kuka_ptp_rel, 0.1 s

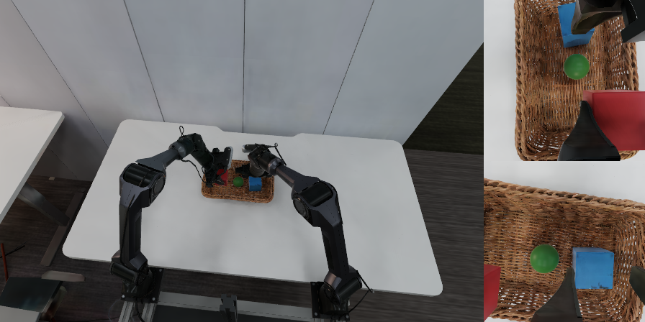R joints 36 126 -97 -14 52 37, 417 -46 107, 26 3 -96, 12 -99 0, 62. L joints -18 121 -87 -29 55 90, 390 87 125, 0 -42 -91, -100 3 -2, 50. Camera -174 -25 1059, 57 3 -82, 7 -100 1

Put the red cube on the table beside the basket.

R: PTP_REL {A1 0.00, A2 0.04, A3 -0.08, A4 0.01, A5 0.06, A6 -0.02}
R: GRIP(63.0)
L: PTP_REL {A1 0.05, A2 -0.04, A3 0.10, A4 -0.03, A5 -0.04, A6 0.09}
L: GRIP(8.0)
